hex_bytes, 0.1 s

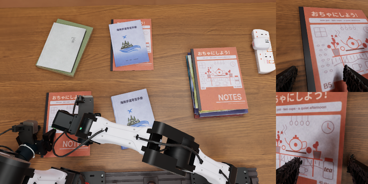R -207 864 181, -27 90 34, 96 25 10, 63. L -349 876 147, 27 59 76, 96 -21 -18, 63. Camera 897, 0 95 32, 100 0 0

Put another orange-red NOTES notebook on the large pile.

7F680381D80080080049A7ED7F88118008008004A4
